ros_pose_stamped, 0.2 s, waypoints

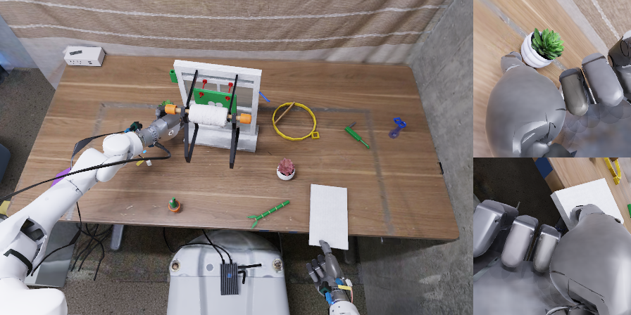R 262 -308 4, 96 28 1, -1 0 100, 7, tips -31 -157 227, -28 -169 228, -14 -149 135, 6 -152 126, 27 -155 120. L 686 219 55, 89 29 -37, 31 -95 0, 77, tips -52 125 235, -54 212 234, -9 138 133, 10 140 129, 36 142 125. Camera 72 -47 947, 45 1 -89, 2 -100 0
right_pose: {position: {x: 0.2623, y: -0.3076, z: 0.0040}, orientation: {x: 0.422, y: 0.564, z: 0.567, w: 0.426}}
right_gripper: {position: 0.0069}
right_thumb: {thumb_x: -0.0313, thumb_y: -0.1569, thumb_z: 0.2272}
right_index: {index_x: -0.0277, index_y: -0.1691, index_z: 0.2275}
right_middle: {middle_x: -0.0143, middle_y: -0.1491, middle_z: 0.1346}
right_ring: {ring_x: 0.0058, ring_y: -0.1520, ring_z: 0.1260}
right_little: {little_x: 0.0270, little_y: -0.1552, little_z: 0.1200}
left_pose: {position: {x: 0.6861, y: 0.2185, z: 0.0552}, orientation: {x: -0.816, y: -0.129, z: -0.556, w: 0.087}}
left_gripper: {position: 0.0770}
left_thumb: {thumb_x: -0.0517, thumb_y: 0.1252, thumb_z: 0.2349}
left_index: {index_x: -0.0544, index_y: 0.2121, index_z: 0.2339}
left_middle: {middle_x: -0.0092, middle_y: 0.1379, middle_z: 0.1327}
left_ring: {ring_x: 0.0100, ring_y: 0.1396, ring_z: 0.1289}
left_little: {little_x: 0.0359, little_y: 0.1422, little_z: 0.1254}

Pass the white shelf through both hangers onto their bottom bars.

right_pose: {position: {x: 0.2619, y: -0.3087, z: 0.0029}, orientation: {x: 0.422, y: 0.564, z: 0.568, w: 0.425}}
right_gripper: {position: 0.0000}
right_middle: {middle_x: -0.0144, middle_y: -0.1491, middle_z: 0.1345}
right_little: {little_x: 0.0269, little_y: -0.1553, little_z: 0.1199}
left_pose: {position: {x: 0.6863, y: 0.2185, z: 0.0552}, orientation: {x: -0.816, y: -0.129, z: -0.556, w: 0.088}}
left_gripper: {position: 0.0794}
left_thumb: {thumb_x: -0.0517, thumb_y: 0.1253, thumb_z: 0.2349}
left_index: {index_x: -0.0542, index_y: 0.2118, index_z: 0.2339}
